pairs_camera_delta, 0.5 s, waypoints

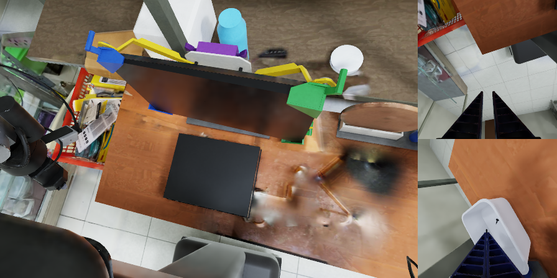R 643 11 715, 66 -20 73, -48 63 61, 3. L -373 115 720, 5 46 89, 82 48 -30, 17. Camera 854, -20 -25 -95

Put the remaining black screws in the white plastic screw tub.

R: position x=+0 y=+0 z=+1 rotation rx=-0.3 ry=-0.3 rz=-0.7 grip=+15 | L: position x=+0 y=-1 z=+0 grip=+1
